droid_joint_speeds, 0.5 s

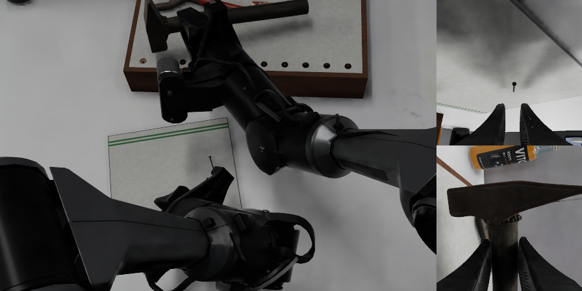R joints 47 138 -85 21 -38 -95, 463 123 111, 81 55 -20, 27 -6 96, 21. L joints -63 119 -57 45 67 29, 242 148 34, 39 60 -70, -85 53 -1, 11. Camera 3 3 707, 44 11 -89, 7 -99 -9

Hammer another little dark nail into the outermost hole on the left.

[0.00, 0.00, 0.00, 0.00, 0.00, 0.00, 1.00, 0.00, 0.00, 0.00, 0.00, 0.00, 0.00, 0.88]
